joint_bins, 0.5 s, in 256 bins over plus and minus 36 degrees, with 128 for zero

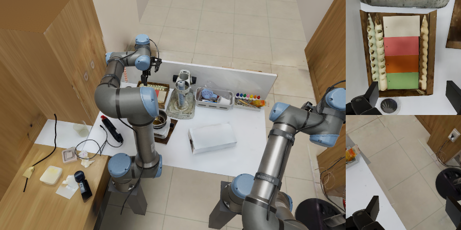R joints -106 -55 -111 -77 82 15, 286 -561 416, 40 -26 -88, -55 -84 0, 88. L joints -77 -102 -95 -73 90 103, 579 303 194, -1 0 -100, -100 1 1, 87. Camera -382 -25 1265, 56 9 -82, 17 -99 0

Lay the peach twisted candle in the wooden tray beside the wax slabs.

128 128 128 128 128 128 255 128 128 134 122 128 128 255
